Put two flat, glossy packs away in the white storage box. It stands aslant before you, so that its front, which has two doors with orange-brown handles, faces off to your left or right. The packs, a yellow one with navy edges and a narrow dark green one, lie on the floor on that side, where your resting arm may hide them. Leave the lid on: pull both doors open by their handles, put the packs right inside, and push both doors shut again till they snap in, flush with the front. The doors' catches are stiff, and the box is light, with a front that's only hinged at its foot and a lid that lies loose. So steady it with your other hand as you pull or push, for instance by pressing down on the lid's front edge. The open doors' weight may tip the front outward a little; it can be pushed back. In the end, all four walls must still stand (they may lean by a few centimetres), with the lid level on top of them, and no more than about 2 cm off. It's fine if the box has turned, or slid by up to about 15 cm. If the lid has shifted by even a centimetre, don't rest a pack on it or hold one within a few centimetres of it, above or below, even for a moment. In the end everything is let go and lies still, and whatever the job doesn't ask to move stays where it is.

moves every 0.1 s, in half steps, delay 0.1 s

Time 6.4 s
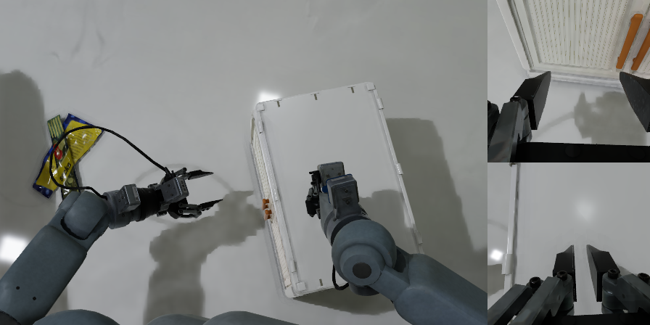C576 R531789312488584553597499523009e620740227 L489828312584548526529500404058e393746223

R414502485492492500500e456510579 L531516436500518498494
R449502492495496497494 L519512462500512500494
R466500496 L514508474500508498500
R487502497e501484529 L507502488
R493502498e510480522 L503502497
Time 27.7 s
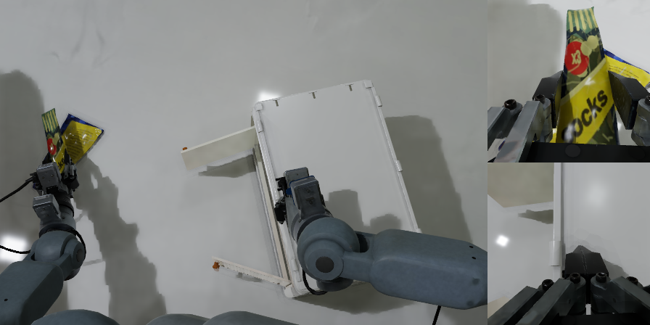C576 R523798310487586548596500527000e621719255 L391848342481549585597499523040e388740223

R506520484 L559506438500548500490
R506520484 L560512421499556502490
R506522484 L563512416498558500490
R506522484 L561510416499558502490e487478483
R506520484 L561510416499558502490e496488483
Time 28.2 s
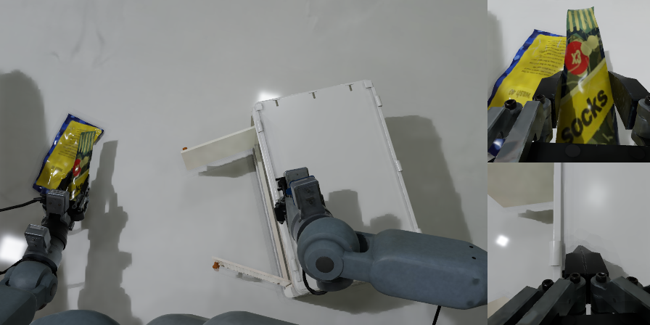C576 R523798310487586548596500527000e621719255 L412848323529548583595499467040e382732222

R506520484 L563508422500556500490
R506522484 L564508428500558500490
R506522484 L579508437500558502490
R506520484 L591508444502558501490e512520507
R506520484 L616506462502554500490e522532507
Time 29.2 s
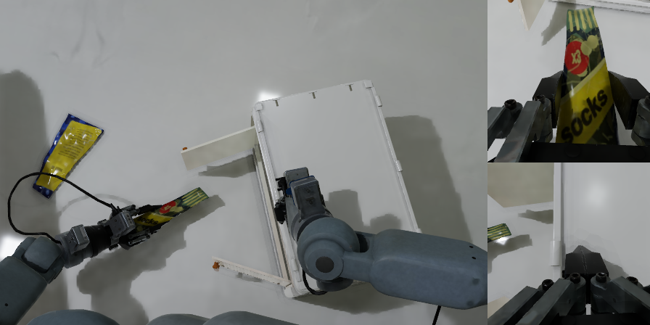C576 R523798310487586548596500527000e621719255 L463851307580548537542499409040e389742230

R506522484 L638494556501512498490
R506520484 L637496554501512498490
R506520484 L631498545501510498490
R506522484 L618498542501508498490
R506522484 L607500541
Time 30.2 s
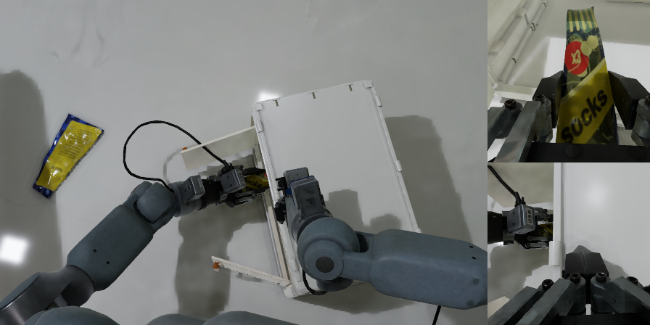C576 R523798310487586548596500527000e621719255 L522851329584546529534500406040e419762246

R506520484 L602500538
R506522484 L593502534
R506522484 L564518525
R506520484 L541532516
R506520484 L517544508
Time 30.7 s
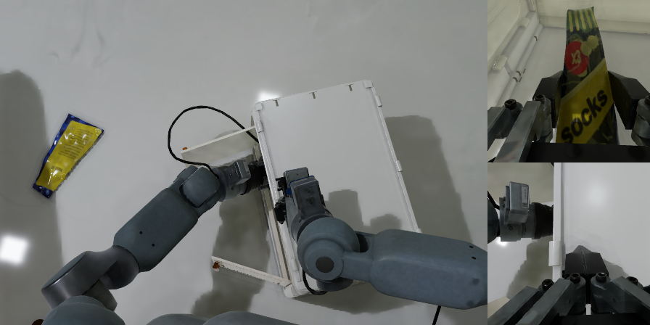C576 R523798310487586548596500527000e621719255 L542853336584546530533500406040e434766255

R506522484 L509542504
R506522484 L502536501
R506520484 L500526500
R506520484 L502512500500500502516
R506522484 L499510496499500502516
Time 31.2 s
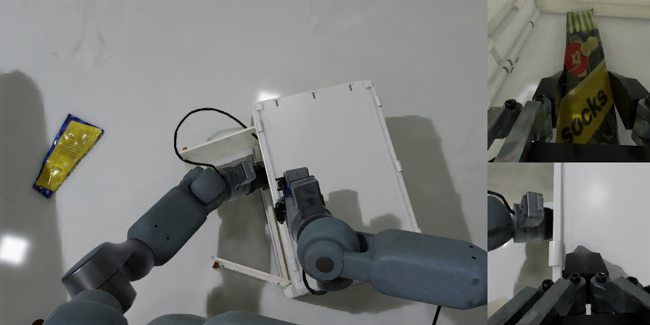C576 R523798310487586548596500527000e621719255 L544859337584546530534500406040e441766258

R506522484 L499508494499500502514
R506520484 L501506496498500500505
R506520484 L501504496e496498507
R506522484 Le496496507
R506522484
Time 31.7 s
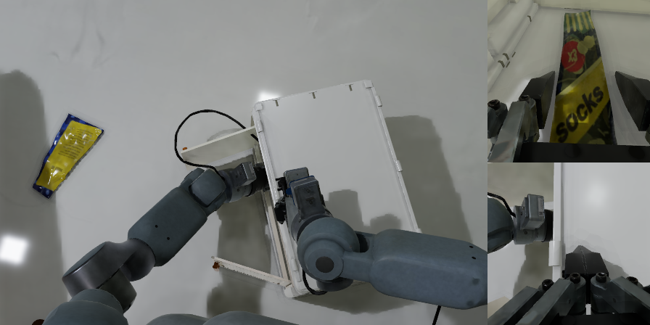C576 R523798310487586548596500527000e621719255 L543860336583546530534499406054e441766258

R506520484
R506520484
R506522484
R506522484
R506520484
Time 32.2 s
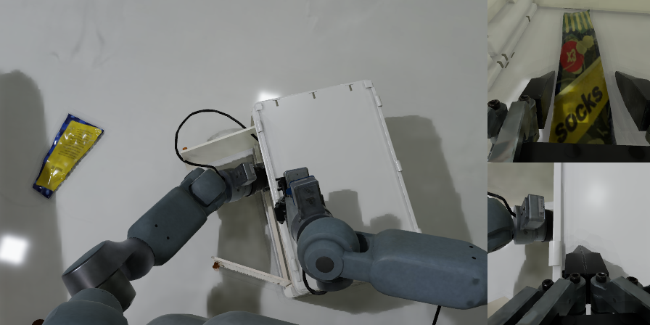C576 R523798310487586548596500527000e621719255 L544860336584546529534499406054e440766258

R506520484
R506522484
R506522484
R506520484 L493486498500500502500
R506520484 L484472496499500504500
R506522484 L464460486499502504500
R506522484 L449454478
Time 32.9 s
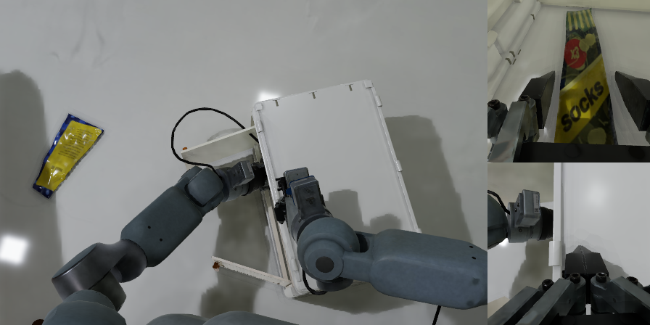C576 R523798310487586548596500527000e621719255 L539857335582549529534500406054e432765255

R506520484 L415468464
R506520484 L393480453
R506522484 L380488448
R506522484 L380486450
R506522484 L382482449
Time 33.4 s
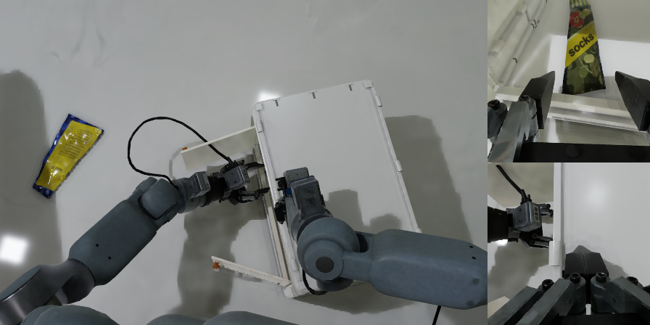C576 R523798310487586548596500527000e621719255 L512852326582549529534500406054e411758246

R506520484 L381482452
R506520484 L381482452
R506522484 L378482450
R506522484 L377484453499500502500
R506520484 L377484455
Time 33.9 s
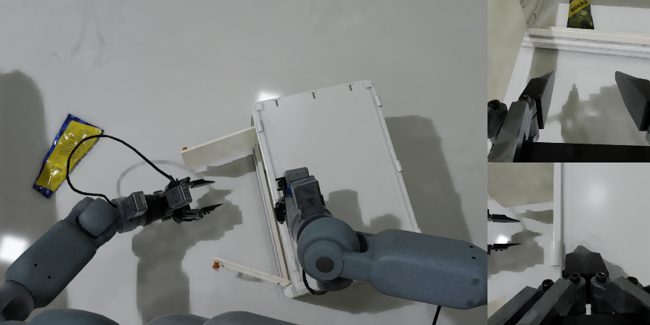C576 R523798310487586548596500527000e621719255 L481847315582550529534500406054e392745237

R506520484 L376480474499492502509
R506522484 L372482491499484502509
R506522484 L375482519497476503522
R506520484 L375486536495472505517
R506520484 L373488546496470507526
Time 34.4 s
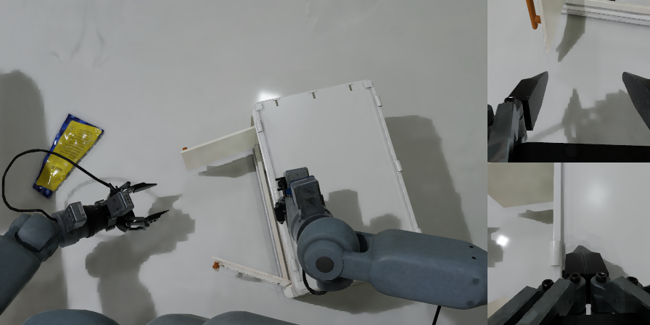C576 R523798310487586548596500527000e621719255 L446842318574553543551498414078e381732232

R506522484 L373492546495468505518e487478481
R506522484 L373504546495468505520e498494482
R506520484 L374512548497468505511
R506520484 L376524548497468505506
R506522484 L378534547495468505500
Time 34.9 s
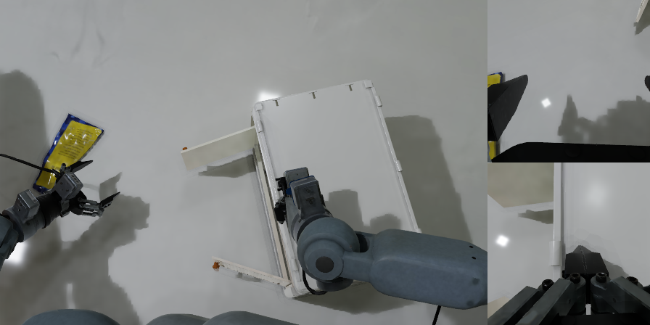C576 R523798310487586548596500527000e621719255 L418843329559557558571498430100e380731231

R506522484 L382538548495468505500
R506520484 L384540548497470505500
R506520484 L403536539497474505500
R506522484 L418532533497478505500
R506522484 L446520524499486502500
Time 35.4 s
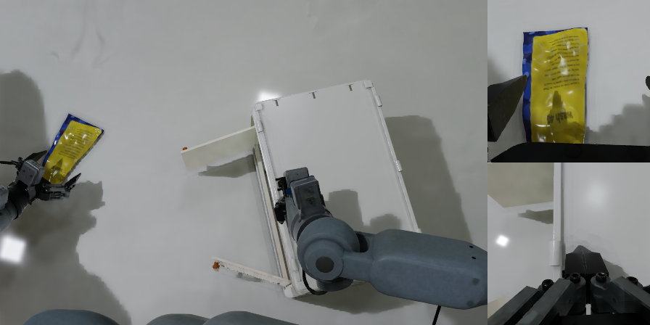C576 R523798310487586548596500527000e621719255 L392852340541561568586500449100e385737234

R506520484 L466512513498492500500
R506520484 L486506503
R506522484
R506522484 L506502499
R506520484 L506502499
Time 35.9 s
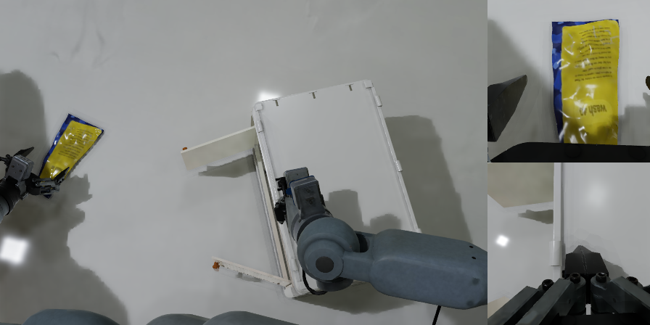C576 R523798310487586548596500527000e621719255 L388854341538562569588500452100e387739237

R506520484 L504502499
R506522484
R506522484
R506520484
R506520484 L503512503
R506522484 L506524507
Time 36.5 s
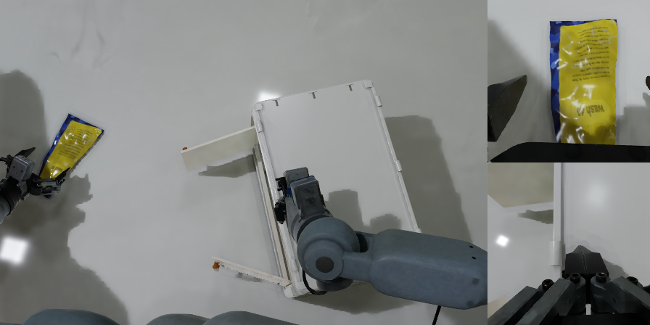C576 R523798310487586548596500527000e621719255 L388855342538562569588500452100e389741239

R506522484 L506538509
R506520484 L502546510500502500500
R506520484 L498544507
R506522484 L491536504
R506522484 L490524501
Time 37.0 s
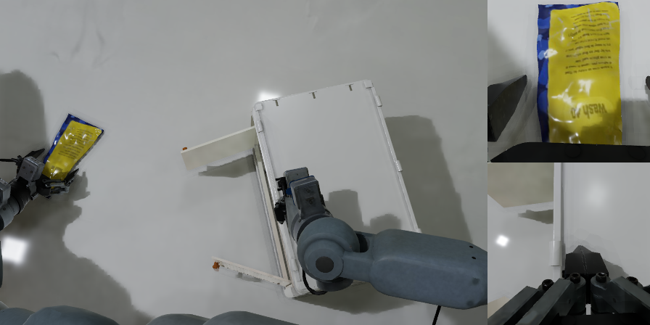C576 R523798310487586548596500527000e621719255 L390864343540561568587499450100e397748247

R506520484 L492518500
R506520484 L494510501500500502460
R506522484 L496504501500498502460
R506522484 L498502499500500500460
R508520483 L502506491498500499460e504502501
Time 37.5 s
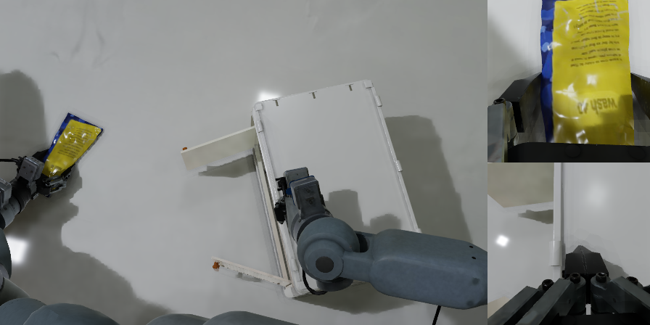C576 R523798310487586548596500527000e621719255 L389866344539561569587500451075e400750252

R506520484 L499506494498500500460
R506522484 L500506494498500500460
R508522483 L500490494
R506520484 L500474494
R506520484 L501444496
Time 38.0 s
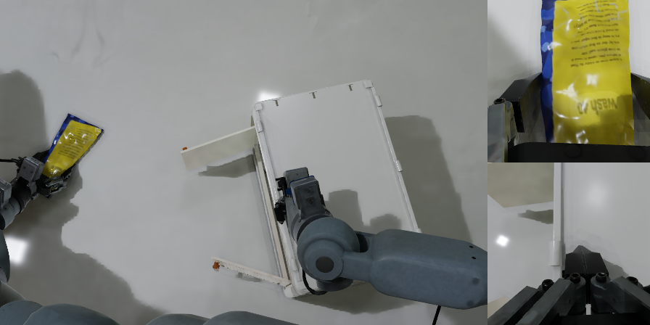C576 R523798310487586548596500527000e621719255 L389865342538562568587499451075e397748248

R508522483 L505420505
R508522483 L510432506
R508522483 L511456503
R508520483 L507480504
R508520483 L500488506
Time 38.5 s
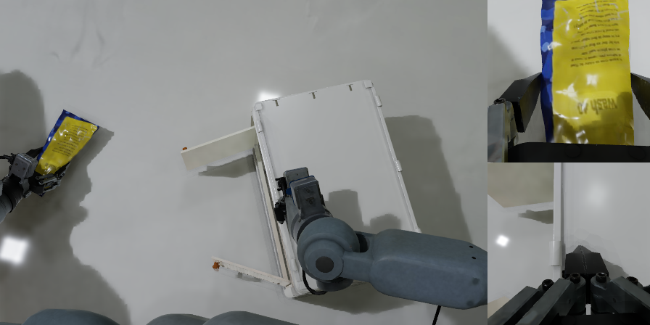C576 R523798310487586548596500527000e621719255 L390853342539562568587499450075e387740237

R508522483 L498492507
R508522483 L495494505
R508522483 L495494505
R508520483 L496494507
R508520483 L497494505
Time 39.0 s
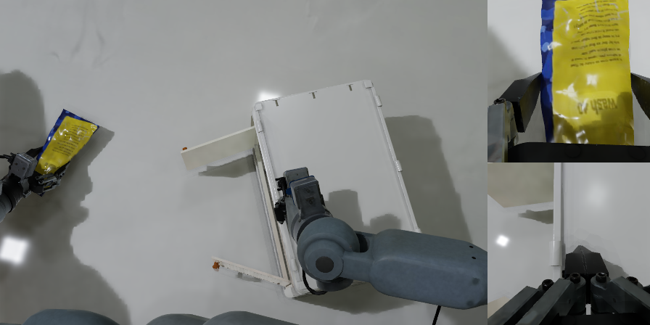C576 R523798310487586548596500527000e621719255 L390853343539562568587499451075e386739237

R508522483 L499496504
R508522483
R508522483
R508520483
R508520483 L514498490502506500490
R508522483 L530498478502510500490
R508522483 L563500449501522496490
